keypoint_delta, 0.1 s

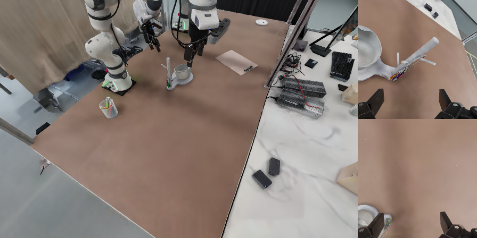R 58 415 609, -6 100 4, -52 0 -85, 88. L -172 627 1053, 35 58 -74, -40 -62 -68, 85. Camera 868, -2 81 59, 100 2 0

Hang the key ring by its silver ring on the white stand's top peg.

L502500503501501499504504507
